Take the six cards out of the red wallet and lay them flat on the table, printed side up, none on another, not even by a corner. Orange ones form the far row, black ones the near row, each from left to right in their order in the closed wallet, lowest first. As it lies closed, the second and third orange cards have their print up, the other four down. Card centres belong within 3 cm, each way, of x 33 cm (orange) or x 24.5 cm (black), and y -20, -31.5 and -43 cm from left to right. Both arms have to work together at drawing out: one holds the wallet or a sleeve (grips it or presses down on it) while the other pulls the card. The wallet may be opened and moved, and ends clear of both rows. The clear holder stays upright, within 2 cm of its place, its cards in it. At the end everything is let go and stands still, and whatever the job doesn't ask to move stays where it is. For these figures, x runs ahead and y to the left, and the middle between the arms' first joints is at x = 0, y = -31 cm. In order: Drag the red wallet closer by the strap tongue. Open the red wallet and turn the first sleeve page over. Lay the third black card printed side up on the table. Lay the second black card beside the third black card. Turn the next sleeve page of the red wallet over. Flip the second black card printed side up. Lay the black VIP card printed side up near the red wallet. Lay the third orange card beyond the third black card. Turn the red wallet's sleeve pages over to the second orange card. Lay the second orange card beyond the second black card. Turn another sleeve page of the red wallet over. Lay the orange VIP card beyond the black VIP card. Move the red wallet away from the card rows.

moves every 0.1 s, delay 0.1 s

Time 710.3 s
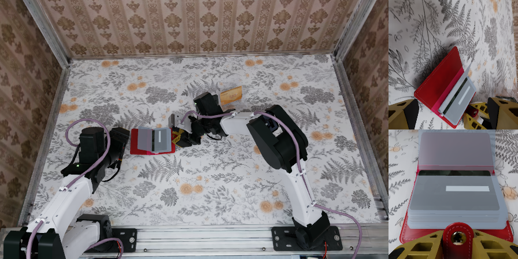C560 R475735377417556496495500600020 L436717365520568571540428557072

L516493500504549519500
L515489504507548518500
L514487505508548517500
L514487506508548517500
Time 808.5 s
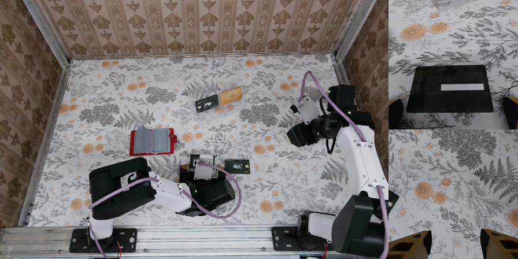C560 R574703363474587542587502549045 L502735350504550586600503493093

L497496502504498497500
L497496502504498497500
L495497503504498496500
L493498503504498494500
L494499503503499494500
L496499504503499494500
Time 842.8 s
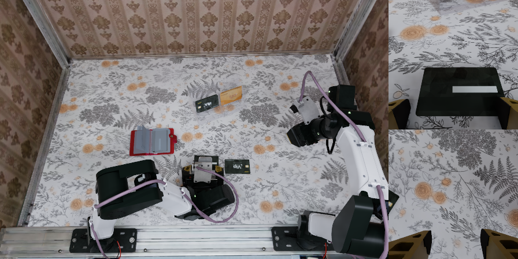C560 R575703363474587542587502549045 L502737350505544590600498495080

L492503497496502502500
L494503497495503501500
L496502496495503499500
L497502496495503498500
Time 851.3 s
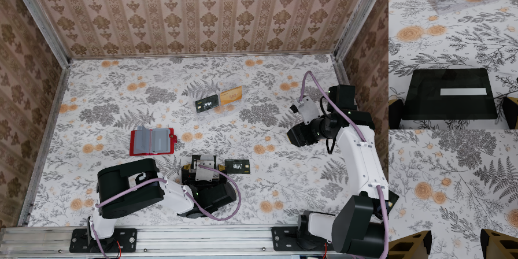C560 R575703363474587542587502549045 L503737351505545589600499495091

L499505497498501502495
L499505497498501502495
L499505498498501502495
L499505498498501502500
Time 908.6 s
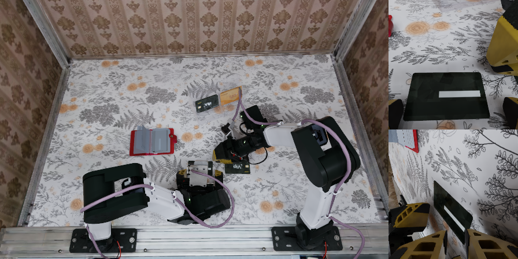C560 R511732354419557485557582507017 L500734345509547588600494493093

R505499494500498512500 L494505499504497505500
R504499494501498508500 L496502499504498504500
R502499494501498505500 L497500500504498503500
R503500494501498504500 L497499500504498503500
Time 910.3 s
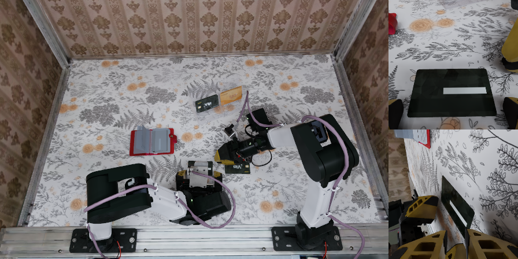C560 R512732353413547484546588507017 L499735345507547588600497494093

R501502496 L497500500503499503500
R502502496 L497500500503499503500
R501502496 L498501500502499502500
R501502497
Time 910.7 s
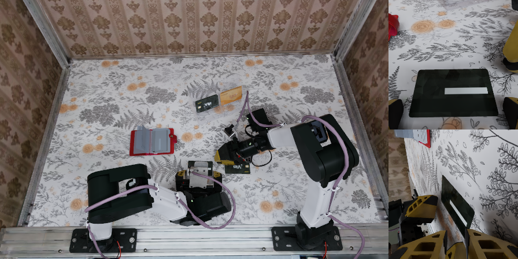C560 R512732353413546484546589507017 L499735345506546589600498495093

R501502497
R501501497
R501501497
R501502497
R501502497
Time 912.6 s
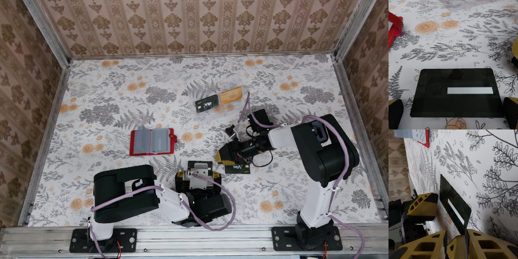C560 R513732353413546484546589507017 L498737345503542591600500497093

R501500498 L501506499497502500500
R501500498 L501506499
R501500498 L501506499
R501500498 L501506499
L501506499
L500506499
L499506499
L498505499
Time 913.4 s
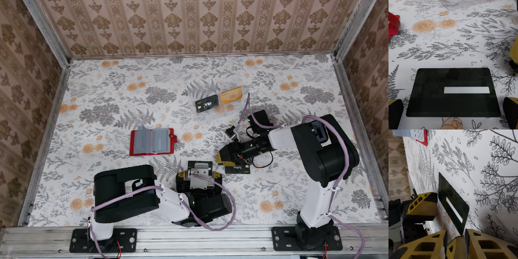C560 R513733352413546484546589507017 L499737345504543590600499496093

L498505499
L498505499
L497505499
L496507498498501503495
L495508497498501505495
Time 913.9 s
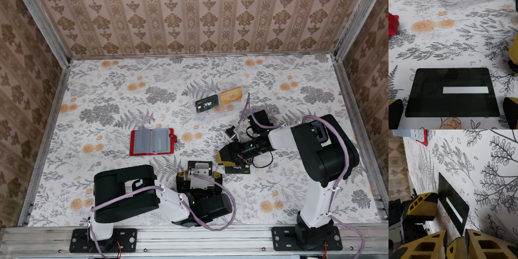C560 R513733352413546484546589506017 L499737345505543590600499496093

L495508497498501505495
L494508498498500505495
L494508498497500505495
L494507498497500505500
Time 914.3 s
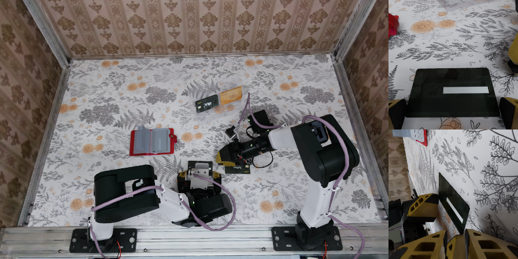C560 R513733352413546484546589506017 L499737345504543590600499496086

L496507499498500504500
L497506499498500503500
L497506499498500503500
L497506499498500502500
L497506499498500502500
L497506499498500503500
L497506499498500503500
L497506499498500503500
L497506499498500503500
L497506499498500503500
L497506499498500503500
L497506499498500502500
L497506498498501503500
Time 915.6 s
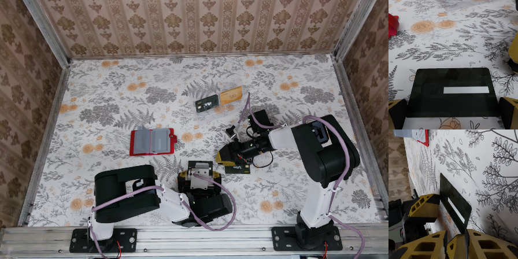C560 R513732352413546484546589507017 L499737346504542590600499496085

L497506498498501503500
L497506498498501503500
L497506499498500502500
L497506498498500502500
L497504498498501501500
L497503498497501499500
L497502499497501497500
L497501498497501495500
L496499497498501494500
L496498498498501493500
L496497498497501492500
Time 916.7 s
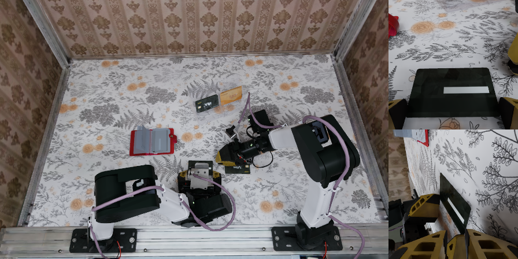C560 R513732352413546484546589507017 L499737346505542591600497496085

L497496498497501492500
L497495498497501491500
L499494499497501490500
L499493499497500489500
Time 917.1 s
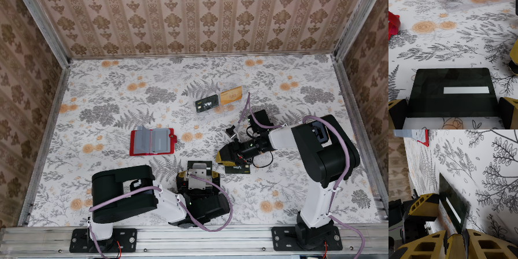C560 R513732352413546484546589507017 L498736345507542591600494495085

L500493500498500488500
L500492500498500487500
L500491500498500486500
L500491500498500486500
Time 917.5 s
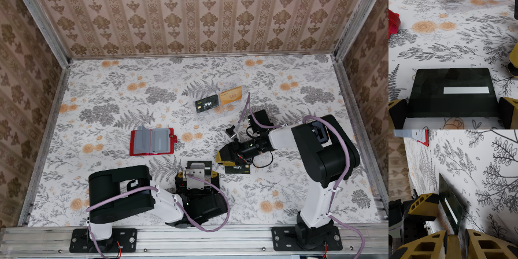C560 R513732352413546484546589507017 L498736345509542590599489495085

L501490501498500486500
L501491501498500488500
L501492501498499490500
L501493501498499491500
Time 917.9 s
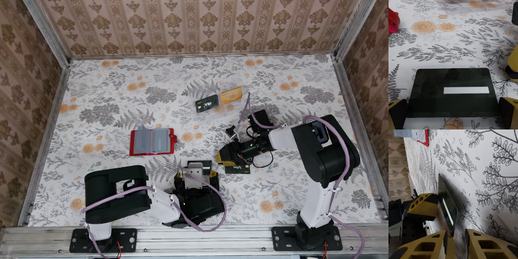C560 R513732352413546484546589507017 L498735345512542590599485494085

L501493501499499491500
L501493501499499491500
L501493501499499491500
L501493501498499491500
L501493501498499491500
L501493501499499492500
L501494500499499493500
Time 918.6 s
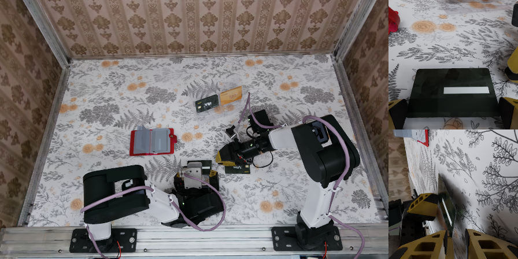C560 R513732352413546484546589507017 L498735345512542590598483495085

L501494500499500493500
L501494500499500493500
L501494500499499493500
L501494500499499494500
L501495500499499494500
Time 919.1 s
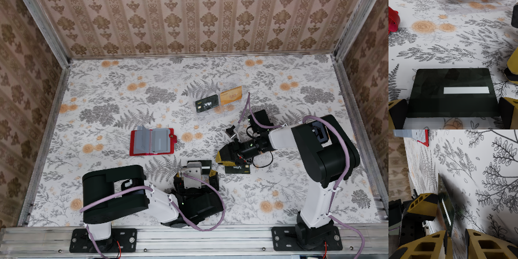C560 R513732352413546484546589507017 L498734345513542590598482495085

L501495500499499494500
L501495500499499494500
L501495500499499494500
L502495500499500494500
L502495500500500495500
L502496500500500496500
L502496500500500497500
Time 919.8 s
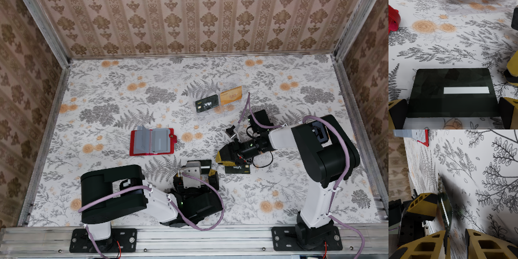C560 R513732352413546484546589507017 L498734345513542590598480495085

L502496500500500497500
R498501500 L502496500500500497500
R496501500 L502496500500500497500
R494501500 L502496500500500497500
R493501499 L502496500
R492501499 L502497500
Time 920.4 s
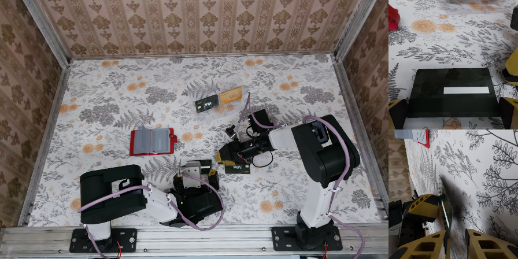C560 R513732353413546485546589506017 L498734345514543589597478495085

R491502497 L501497500
R491502497 L500497500
R491503498 L500497500
R491503498 L500497501
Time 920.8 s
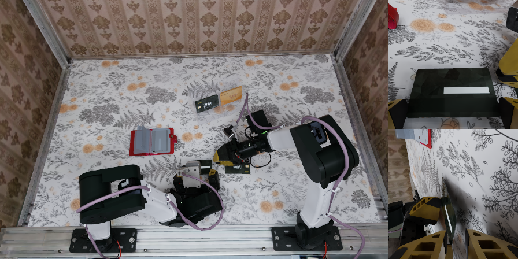C560 R511732353412546485545589506017 L498734345514543589597477495085

R491503498 L500498501
R493503498 L500497501
R495503499 L500498501
R497503499 L500497501
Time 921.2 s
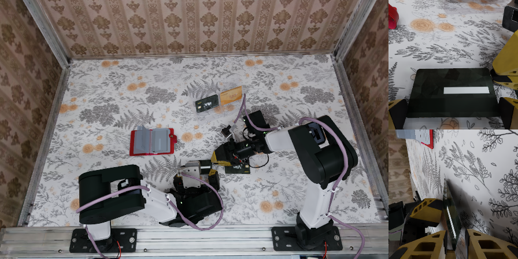C560 R510732353412546485545589506017 L498734345515543589597477495085

R497503499 L500497501
R497503498 L500497501
R497503498 L500498501
R498504498 L500498501
R498504498 L500497501
R497503498 L500498501
R497503498 L500498501
R497503498 L500498501
R497503498 L500498501
R498503498 L500497501
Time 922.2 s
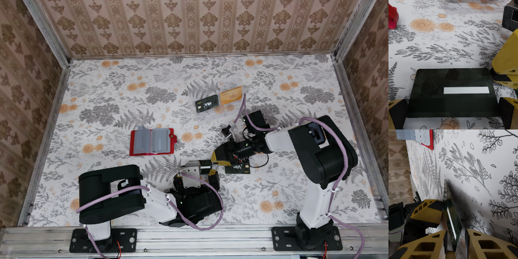C560 R509732353412546485545589506017 L498734345515543589597477495085

R498503499 L500498501
R499503500 L500498501
R499502500 L500498501
R499502500 L500498501
R499502500 L500497501
R499502499 L500496501
R499502499 L500495501
R500502499 L500494501
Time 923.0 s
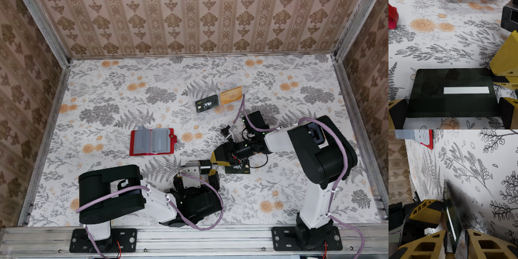C560 R509732352413546485546589506017 L498734345515543589597476495085

R499502499 L500494501
R498502499 L499494501
R496502498 L498496501
R495502498 L498496501
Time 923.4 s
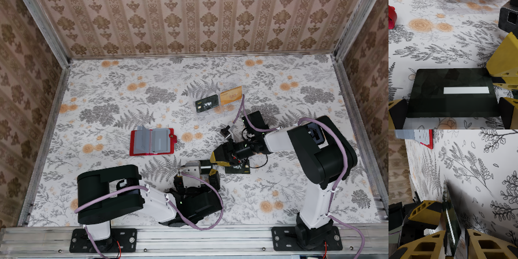C560 R509732352413546485546589506017 L499733345516544589597475495085

R495503497 L498496501
R495502498 L498496501
R495502499 L498496501
R495502499500499499500 L498496501
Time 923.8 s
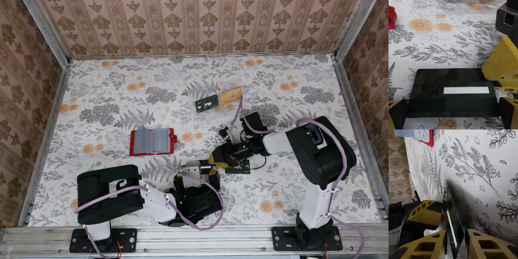C560 R507732351413546485546589506017 L499733345516544589597475495085

R496502500 L498496501
R498502501 L498497501
R498502501 L498497501
R499502502 L498498501
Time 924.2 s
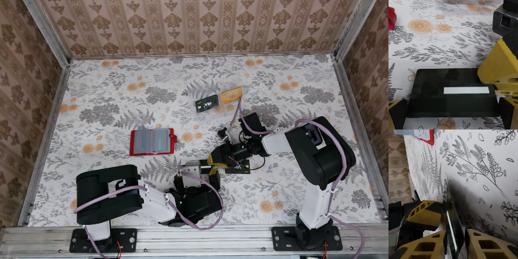C560 R506732351413546484546589507017 L499733345516543589597475495085

R499501502 L498498501
R499501502 L498498501
R499502502 L498498501
R499501502 L498498501
R499501502 L498498501
R499501502 L499498501
R499502502 L499497501
R499501502 L500498501
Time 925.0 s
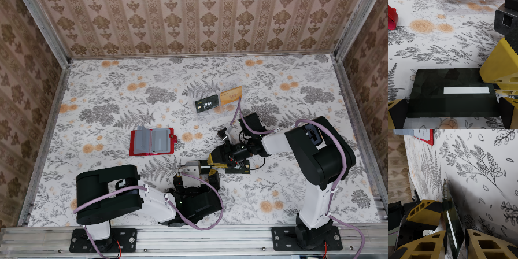C560 R506732351413546484546589507017 L498733345515544589597476495085

R499501502 L500497501
R499501502 L500498501
R499501501500500500495 L501498501
R499502501500500500495 L501498501
R499501501500500500493 L500498501
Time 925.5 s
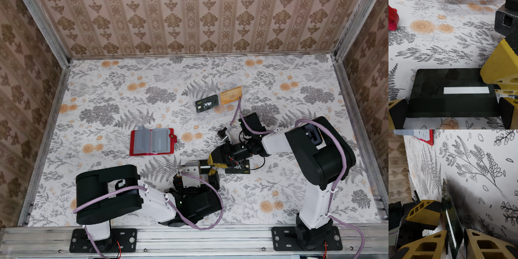C560 R506732351413547484546589507014 L498733345515543589597476495085

R499501501500500500494 L501498501
R499501501500500500495 L500498501
R498501501500500500495 L501498501
L501498501
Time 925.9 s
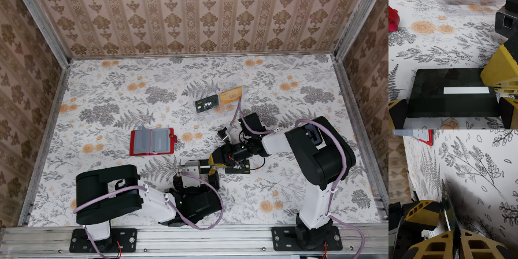C560 R507733351413547484546588507004 L498733345515543589597476495085

L501498501
R500503501 L501498501
R500503501 L501498501
R500503501 L501498501
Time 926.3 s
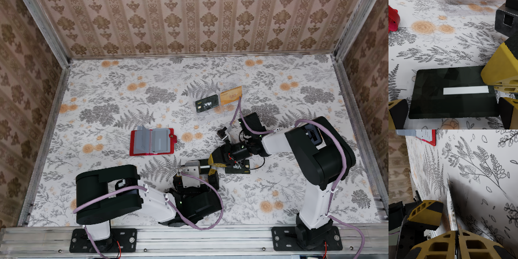C560 R506732351412546484545589507001 L498733345515543589597477495084

R500504501500500499506 L501498501
R500503501 L501498501
R500504501 L501498501
R500503501 L501498501
R500503501 L502498501
R500503501 L502499501
R500503501 L502499501
R500504501 L502499501
R500504501 L502499500
R500503501 L502499500
R500504501 L502499501
R500504501 L502499500
R500504501 L502499500
R501504501 L502499500500500499510
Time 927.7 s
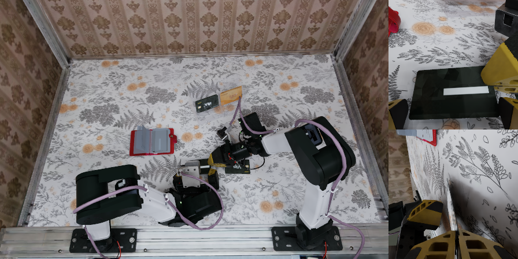C560 R506732351412545484545589507001 L498732345514543589597477495084

R501504501 L502499499500500499510
R501504501 L499496495500500499507
R501504500 L497494490
R501503500 L490488487498502502500
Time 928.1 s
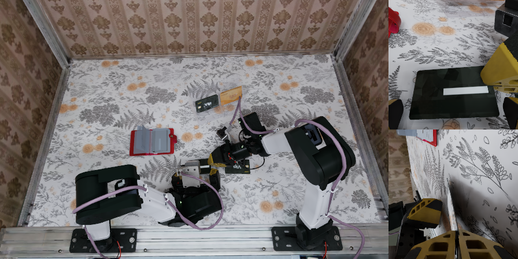C560 R506732351412545484545589507001 L498732345514543589597477495093

R502502500 L483485484496505506500
R504493501503500499500 L468476486490513516500
R506485502506500499500 L456472487484520526500
R508473503508501499500 L447478494483529529500
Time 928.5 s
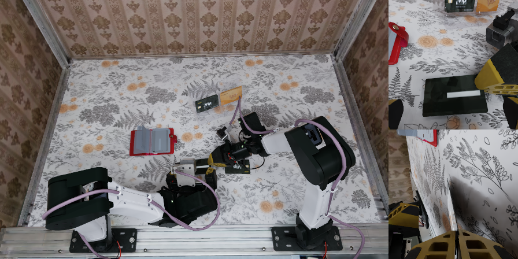C560 R506732351412546484545589508001 L493720342518544588597478490093

R510463503511501500500 L441491501485535529500
R510458503515499502500 L439510504488541527500
R511460503517498503500 L446518504490548523500
R510471501526493502500 L457515503491553517500
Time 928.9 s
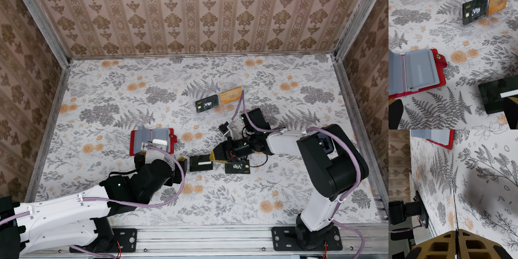C560 R508724352413548489546587517001 L470709349525554580596493474093

R508479499535488501500 L467511501492559511500
R507485498543484500500 L478508500492565506500
R507488496547483500500 L480499505494568500500
R507492494548482499500 L489492522498571493500
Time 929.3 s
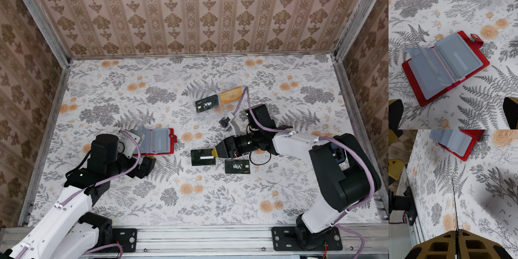C560 R509718353414550497542576549001 L449713356536568564585504448093

R507493494550481500500 L498492534503574487500
R503490497552480501500 L507497539505575483500
R502489498554480502500 L508501542506572481500
R501488499555480502500 L510496526506553481500
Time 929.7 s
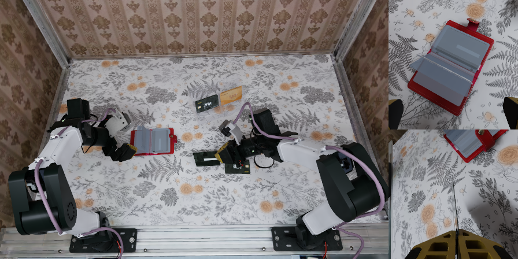C560 R512719352415553503533547582001 L441716370561574530545499411093

R501488500555480502500 L513494505504535482500
R500488501555479500500 L518491483499520483500
R500488501555479498500 L519488480496510484500
R499489500555479496500 L516489488496504485500
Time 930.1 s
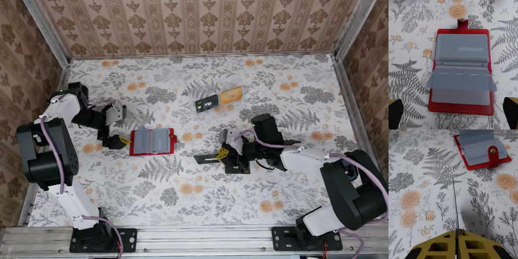C560 R513720351415552511515504599001 L440717376571570510510504401093

R500491499555479495500 L514490493495501486500
R500493498555479495500 L513492494494500487500
R501494499555479495500 L513492494494499487500
R500493499555479495500 L513492495494499487500
